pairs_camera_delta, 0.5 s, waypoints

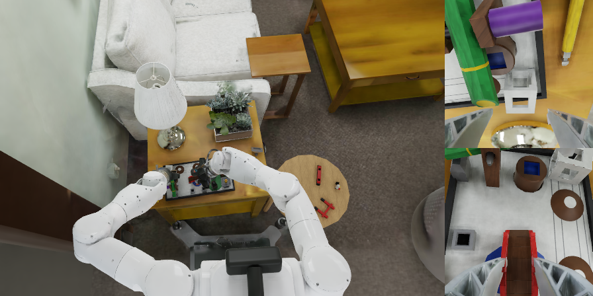R -121 143 1444, -50 32 81, -16 -95 28, 30. L -264 111 1426, 1 -11 99, -100 -1 0, 50. Camera 1433, -1 -40 -92

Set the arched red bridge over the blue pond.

R: position x=+6 y=-3 z=-9 rotation rx=-0.1 ry=+0.0 rz=+0.0 grip=+15 | L: position x=-1 y=-5 z=+37 rotation rx=+0.3 ry=+0.6 rz=+0.2 grip=+1
